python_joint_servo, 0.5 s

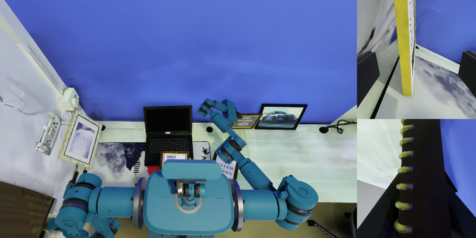R joints 158 -111 41 16 -9 -107 122, 612 -382 221, 6 -79 -61, 99 0 10, 15. L joints -64 -89 26 -79 -122 71 85, 238 667 86, 100 0 0, 0 -90 44, 71. Camera -108 33 1328, 53 1 -85, 2 -100 1
right.servo_j([2.753, -1.945, 0.721, 0.279, -0.157, -1.871, 2.138])
right.gripper.move(0.015)
left.servo_j([-1.122, -1.558, 0.458, -1.387, -2.123, 1.247, 1.478])
left.gripper.move(0.071)

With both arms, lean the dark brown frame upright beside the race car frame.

right.servo_j([2.753, -1.945, 0.721, 0.280, -0.157, -1.871, 2.139])
right.gripper.move(0.054)
left.servo_j([-1.172, -1.546, 0.496, -1.383, -2.094, 1.206, 1.465])
left.gripper.move(0.072)
